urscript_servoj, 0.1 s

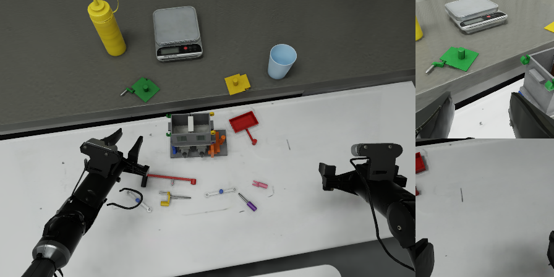R joints -8 62 -48 0 42 0, 287 -335 200, 60 -8 -80, -14 -99 0, 98. L joints -13 93 -48 37 -24 -24, 439 155 185, 84 -40 -36, -46 -88 -11, 46. Camera 161 1 794, 38 -5 -92, -14 -99 0
servoj([-0.1440, 1.0809, -0.8333, 0.0029, 0.7393, 0.0023]) # right
rq_move(3) # right
servoj([-0.2217, 1.6163, -0.8426, 0.6482, -0.4205, -0.4252]) # left
rq_move(137) # left

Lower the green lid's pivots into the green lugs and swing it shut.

rq_move(1) # right
servoj([-0.1454, 1.7307, -0.9825, 0.8558, -0.5402, -0.5673]) # left
rq_move(134) # left
